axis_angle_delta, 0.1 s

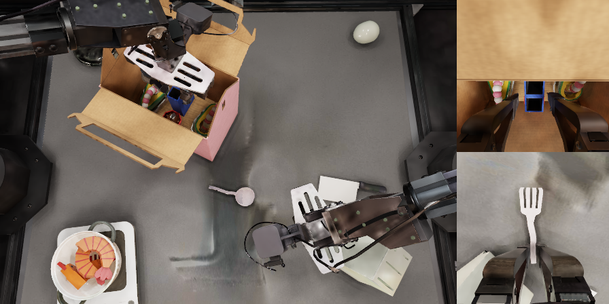R -93 -156 12, 1 1 -100, 95 32 1, 5. L 155 98 111, -1 2 -100, -46 -89 -1, 37. Camera -107 -8 698, 24 1 -97, -1 -100 -1

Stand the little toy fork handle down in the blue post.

right position: 0.3 0.3 3.3; rotation: 0.85 0.53 0.00 1.5; gripper: 0.0
left position: 0.1 -0.5 4.9; rotation: -0.94 -0.28 -0.21 2.1; gripper: 3.8
